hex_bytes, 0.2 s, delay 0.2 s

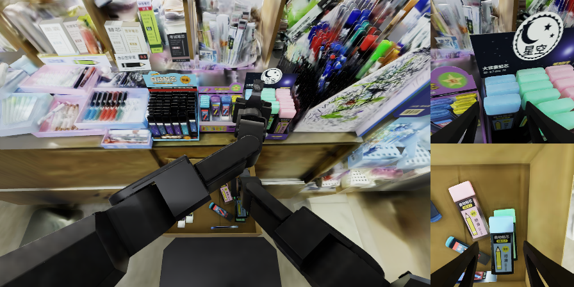R 107 763 234, 0 97 25, 100 0 0, 53. L 118 460 421, 19 35 92, 98 1 -20, 55. Base. Camera 882, 0 86 50, 100 0 0

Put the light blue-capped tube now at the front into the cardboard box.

80080080080080080079380E7FF8038008008006E2800800800
